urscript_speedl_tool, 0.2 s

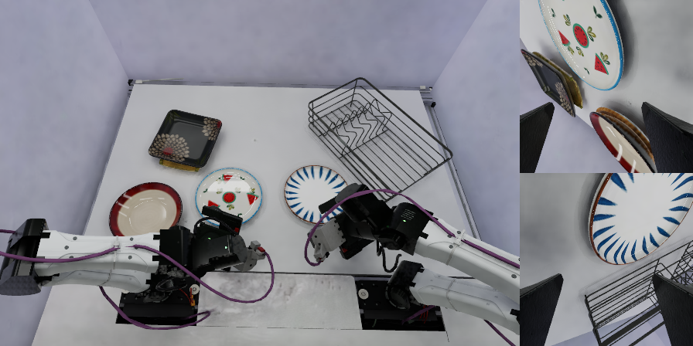R 228 756 331, -27 87 42, -44 -50 75, 91. L -122 762 306, 22 71 67, -24 70 -67, 91. Camera 851, 0 85 52, 100 0 0

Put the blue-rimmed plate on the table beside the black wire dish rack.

speedl(in_tool([-0.002, -0.002, 0.002, 0.00, 0.00, 0.00]), a=5) # right
rq_move(1) # right
speedl(in_tool([0.001, 0.000, 0.003, 0.00, 0.00, 0.00]), a=5) # left
rq_move(0) # left
